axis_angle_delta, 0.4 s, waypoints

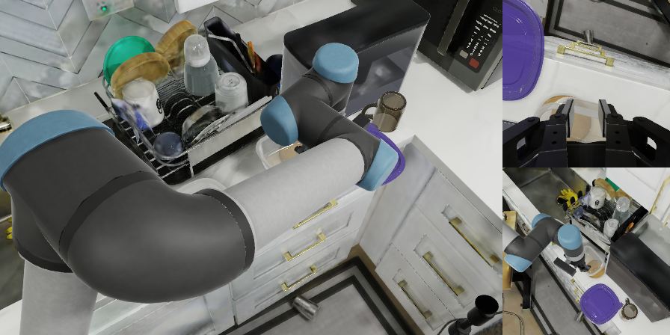R 604 -315 357, 6 1 -100, -76 64 -4, 26. Camera 25 -220 1144, 56 5 -83, 8 -100 0

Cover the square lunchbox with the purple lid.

position: 4.1 -7.9 0.0; rotation: -0.01 0.24 -0.97 15.4; gripper: 2.6
